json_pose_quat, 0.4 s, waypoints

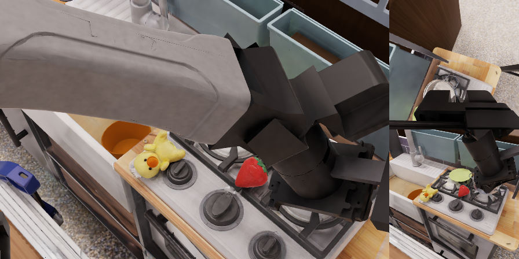R 329 -200 71, 35 -37 -86, -91 -37 -21, 5. Camera 56 -281 598, 40 39 -83, 70 -71 0
{"arm": {"position": [0.329, -0.200, 0.071], "rotation": [0.049, 0.785, -0.561, 0.257], "gripper": 0.005}}

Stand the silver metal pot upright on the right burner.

{"arm": {"position": [0.332, -0.201, 0.042], "rotation": [0.037, 0.787, -0.562, 0.252], "gripper": 0.000}}
